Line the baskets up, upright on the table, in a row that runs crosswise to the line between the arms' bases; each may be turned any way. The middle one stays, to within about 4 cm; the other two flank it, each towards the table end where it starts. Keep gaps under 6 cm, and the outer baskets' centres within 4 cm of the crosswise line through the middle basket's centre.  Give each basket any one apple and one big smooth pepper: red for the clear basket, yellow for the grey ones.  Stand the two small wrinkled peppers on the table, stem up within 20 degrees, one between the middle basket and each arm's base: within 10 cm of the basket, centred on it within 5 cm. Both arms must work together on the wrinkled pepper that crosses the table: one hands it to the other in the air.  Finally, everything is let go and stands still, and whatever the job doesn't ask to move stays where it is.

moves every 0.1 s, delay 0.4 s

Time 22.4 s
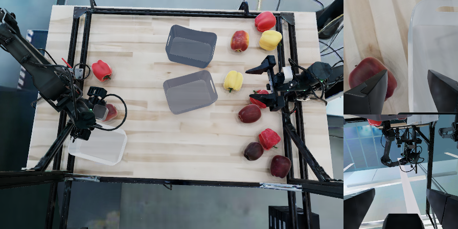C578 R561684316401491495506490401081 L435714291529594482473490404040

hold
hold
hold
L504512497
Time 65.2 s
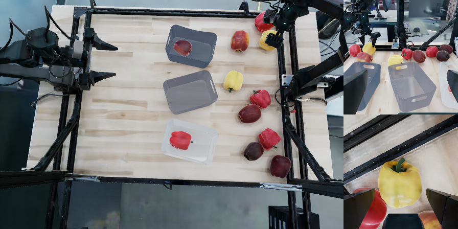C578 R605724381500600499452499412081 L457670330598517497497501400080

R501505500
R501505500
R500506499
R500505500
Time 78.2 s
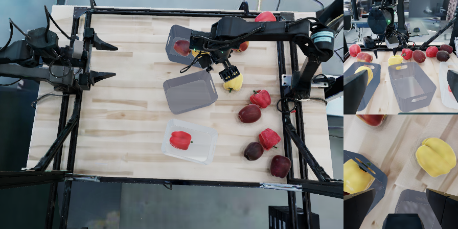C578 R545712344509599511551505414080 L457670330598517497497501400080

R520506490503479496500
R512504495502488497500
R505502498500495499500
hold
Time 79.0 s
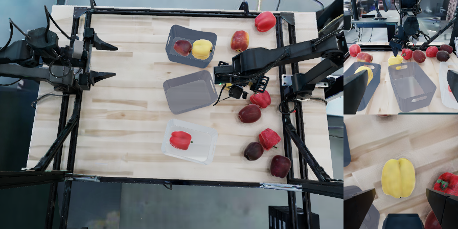C578 R562716332511597523593499464080 L457670330598517497497501400080

R500512502
R500514503
R501514504
R501513503
R501512503
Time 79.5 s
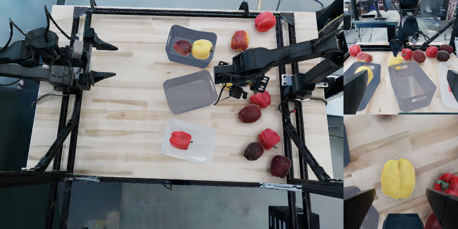C578 R562718332510597523593499464080 L457670330598517497497501400080

R501510502
R501509502
R500508502
R500508502
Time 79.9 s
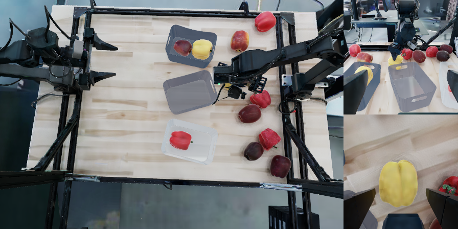C578 R563723333510597523593499464080 L457670330598517497497501400080

R500507502
R500506502
R500506501
R500505501
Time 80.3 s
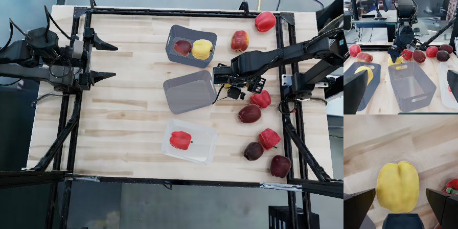C578 R563726334510597523593499464080 L457670330598517497497501400080

R501505501
R501505502
R500505502
R500505501
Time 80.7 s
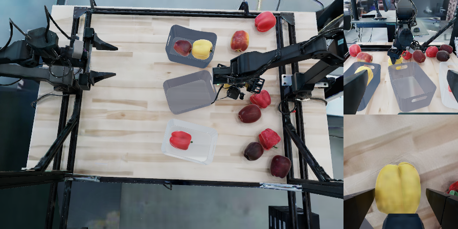C578 R563729335510597523593499464080 L457670330598517497497501400080

R501505501
R500505502
R500505502
R500505502
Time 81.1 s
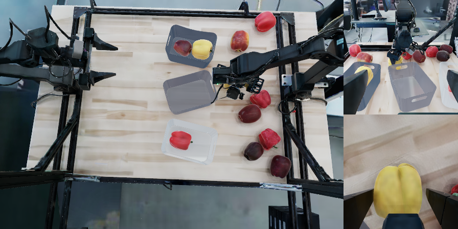C578 R563731335510597522593499464080 L457670330598517497497501400080

R501504501
R501502500
hold
hold
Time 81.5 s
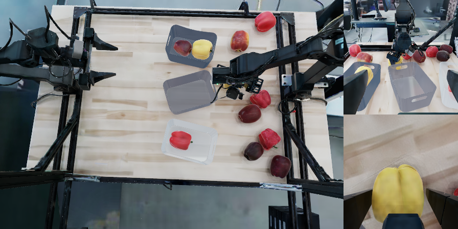C578 R563733336510597522593499464080 L457670330598517497497501400080

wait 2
R500500500501500500460
R500500500501500500460
R500500500501500500460
R500501500500500500460
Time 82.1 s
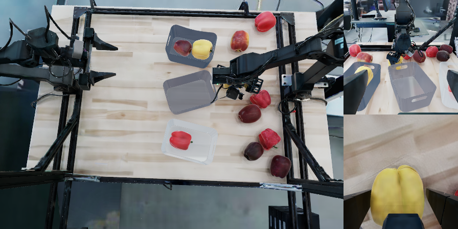C578 R564733336510597522593499464080 L457670330598517497497501400080

R499500500500501500460
R500500500500501500460
R500494500
R501488500
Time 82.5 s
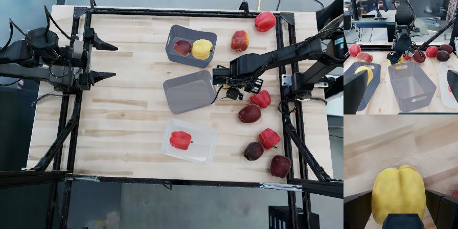C578 R564733336510597523593499464069 L457670330598517497497501400080

R499485500
R500485500
R500486500
R501486500
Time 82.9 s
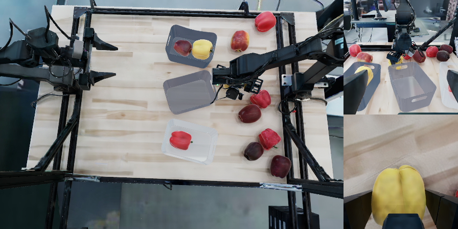C578 R563732336510597523593500464069 L457670330598517497497501400080

R500485500
R500485500
R500485500
R500486500
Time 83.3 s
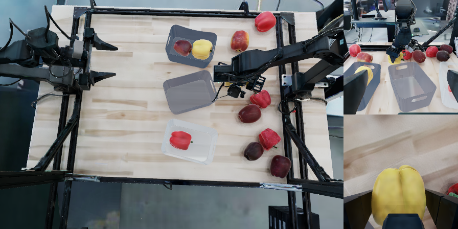C578 R563726336510597524593500464069 L457670330598517497497501400080

R500486500
R500486500
R500485500
R500485500
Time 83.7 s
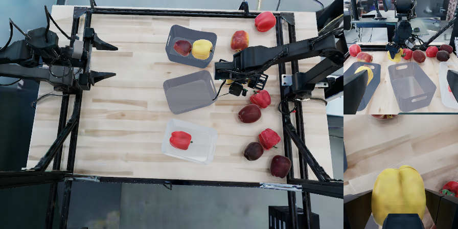C578 R563721336510597524593499464069 L457670330598517497497501400080

R501487500
R500492500
R500497500
hold
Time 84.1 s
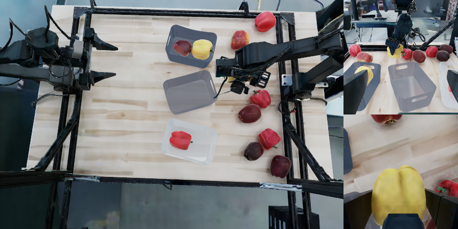C578 R563715336510597524593499464069 L457670330598517497497501400080

hold
hold
hold
R498499499499501501490
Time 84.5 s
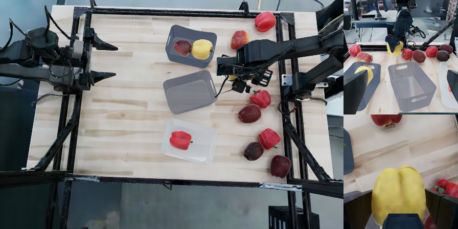C578 R564712336510597524593499464068 L457670330598517497497501400080

R492497497499505502490
R486495495498510503490
R479493493497515505490
R474491491495519506490
R470490490494522506490
R468491488494525506490
R467491488494526506490
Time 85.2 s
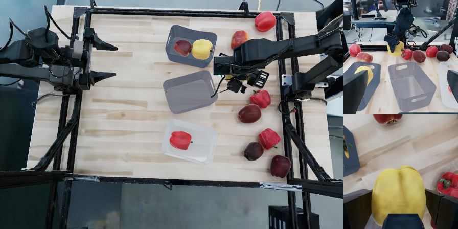C578 R559711335508597521589502455068 L457670330598517497497501400080

R467492488493526506490
R468493488493525505490
R471493489493524504490
R475495490494521503490
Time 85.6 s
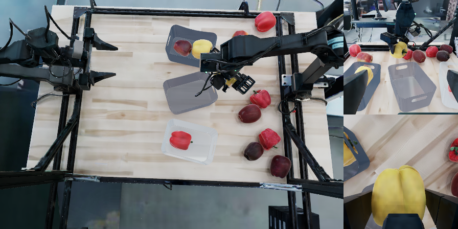C578 R547707331506599513570505429068 L457670330598517497497501400080

R479496491495518502490
R484498493496513501490
R491498496498508501490
R497499498499503500490
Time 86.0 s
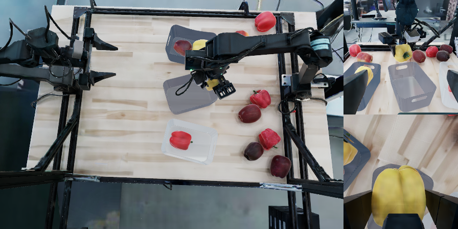C578 R534705327502600504541503409068 L457670330598517497497501400080

hold
hold
hold
hold
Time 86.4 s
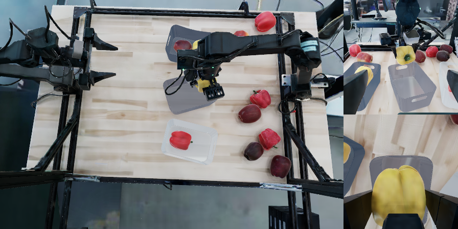C578 R529704325501600499526499404068 L457670330598517497497501400080

R500506500
R499513500
R499516500
R500515500
R500515500
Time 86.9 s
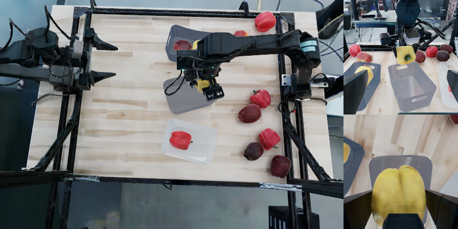C578 R529705325501600499526499403068 L457670330598517497497501400080

R500513500
R500512500
R499514500
R500515500
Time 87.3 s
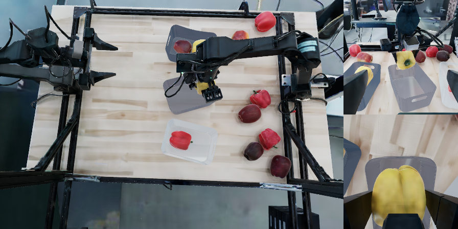C578 R529710325501600499526499403068 L457670330598517497497501400080

R500513500
R500512500
R499511500
R500509500
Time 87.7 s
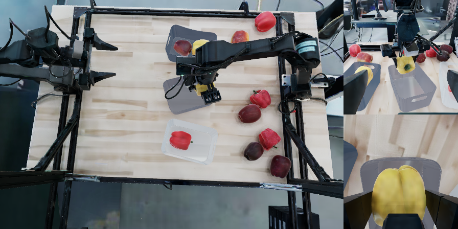C578 R529716325501600499526499403068 L457670330598517497497501400080

R500508500
R500508501
R500508501
R500507500
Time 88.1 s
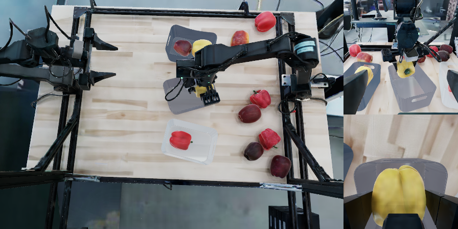C578 R529720325501600499526499403068 L457670330598517497497501400080

R501507499
R501506500
R500506501
R500505500
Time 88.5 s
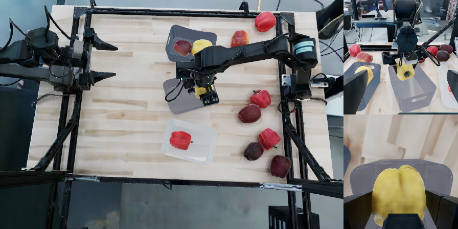C578 R529723325501600499526499403068 L457670330598517497497501400080

R500505500
R500505500
R500505500
R500505500
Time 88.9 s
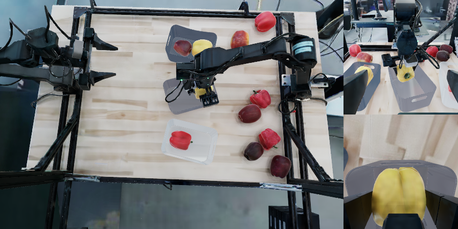C578 R529725325501600499526499403068 L457670330598517497497501400080

R501505500
R501506500
R500506500
R500503500
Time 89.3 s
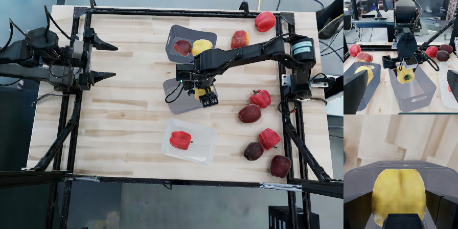C578 R528727325501600499526499403068 L457670330598517497497501400080

hold
hold
hold
hold
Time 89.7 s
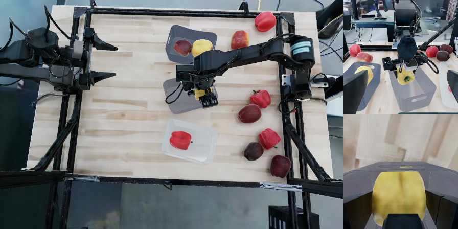C578 R529729325501600499526499403068 L457670330598517497497501400080

hold
hold
R500500500500500501514
R500500500500500501512
R500500500500500500510
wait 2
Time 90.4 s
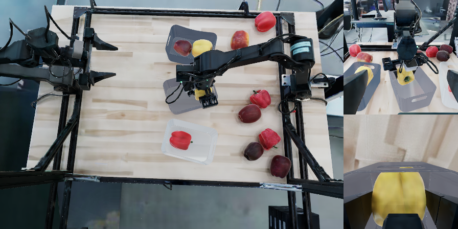C578 R529730325501600499526499403069 L457670330598517497497501400080

hold
hold
R500494501
R500488500
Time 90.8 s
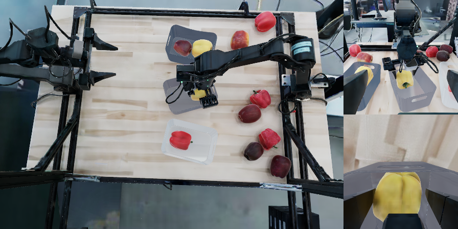C578 R529729325501600499526499403078 L457670330598517497497501400080

R500485500
R501485500
R500485500
R500486500
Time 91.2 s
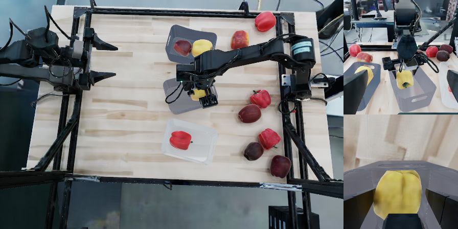C578 R528728325500600499526499403078 L457670330598517497497501400080

R500486500
R501486500
R501485500
R501484500
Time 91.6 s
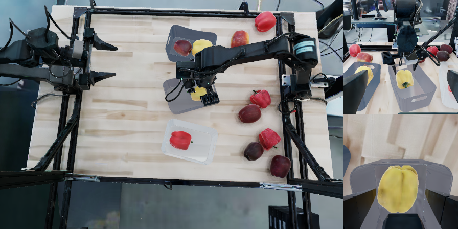C578 R529722325501600499526499403078 L457670330598517497497501400080

R500485500
R500486500
R500492500
R500497500
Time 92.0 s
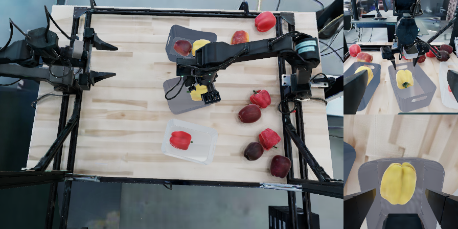C578 R529716325501600499526499403078 L457670330598517497497501400080

hold
hold
hold
R502500495
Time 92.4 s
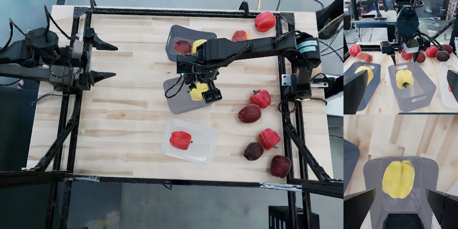C578 R529712325501600499526499403078 L457670330598517497497501400080

R504500483500497500500
R510501466500494500500
R517501450500491500500
R525502440500490500500
R533502434499488500500
R542503433499487500500
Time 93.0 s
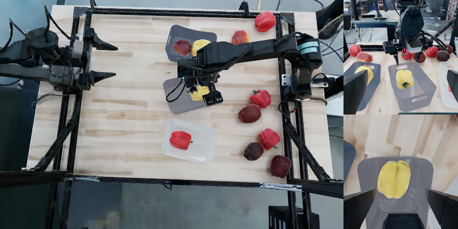C578 R530712320501600499529499404078 L457670330598517497497501400080

R550504435500486499500
R555505441500486499500
R558505450500487500500
R557505459500488500500
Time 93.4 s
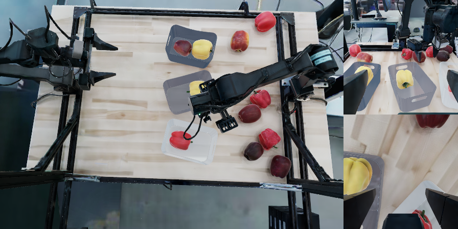C578 R540713296500600500543499410078 L457670330598517497497501400080

R553505468500489500500
R545504477499491500500
R535503486499493499500
R521502493500496499500
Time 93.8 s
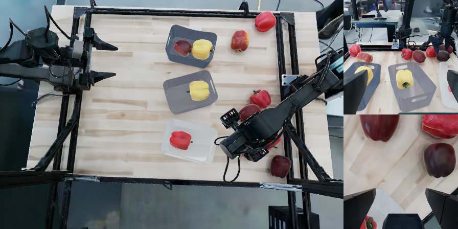C578 R561714273501600500560500420078 L457670330598517497497501400080

R508501497
hold
hold
hold
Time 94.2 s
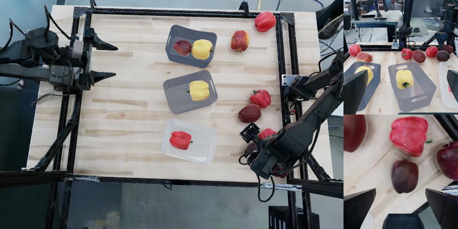C578 R577716264501600500569499427078 L457670330598517497497501400080

hold
R500506500
R501512500
R500515500
R500514500
R499513499
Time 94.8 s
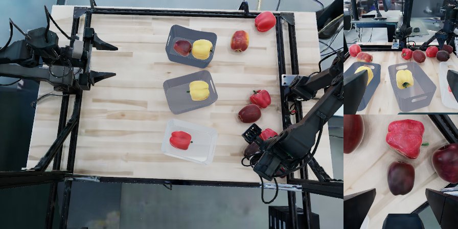C578 R578716264501600500569499428078 L457670330598517497497501400080

R500512500
R500510500
R500509500
R500509500
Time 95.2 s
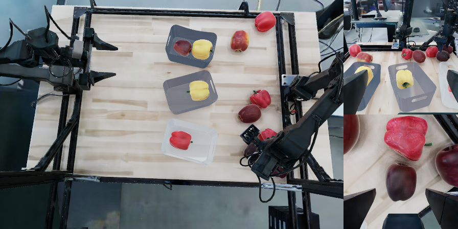C578 R578721264501600500569499428078 L457670330598517497497501400080

R500508500
R500508500
R499507500
R500506500
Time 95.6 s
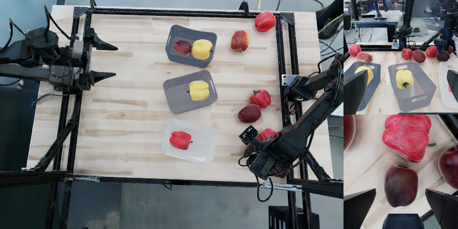C578 R578725264501600500569499428078 L457670330598517497497501400080

R500505500
R500505500
R500506500
R500506500
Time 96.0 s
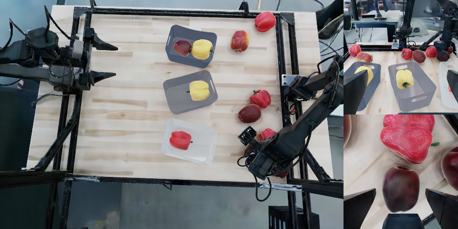C578 R578728264501600500569499428078 L457670330598517497497501400080

R500505500
R501505500
R500505500
R500505500
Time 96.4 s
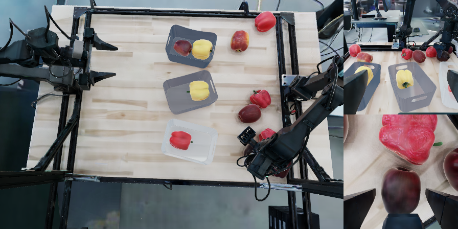C578 R578730264501600500569499428078 L457670330598517497497501400080

R500505500
R500505500
R500502500
hold
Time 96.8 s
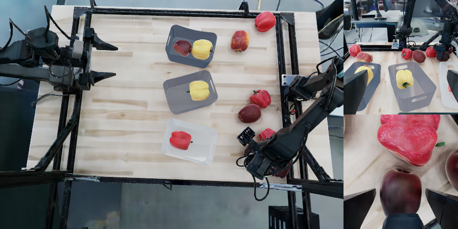C578 R578732264501600500569499428078 L457670330598517497497501400080

hold
hold
R500500500500500501460
R500500500500500501460
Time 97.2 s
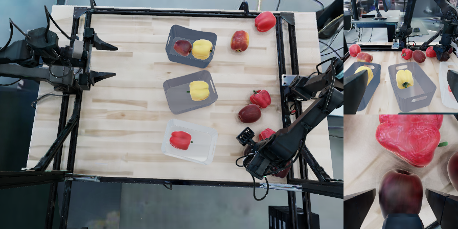C578 R578733263501600500569499428078 L457670330598517497497501400080

R500501501500500500460
R499500500500500500460
R500500500500500500460
R500500500500500500460
R500495501
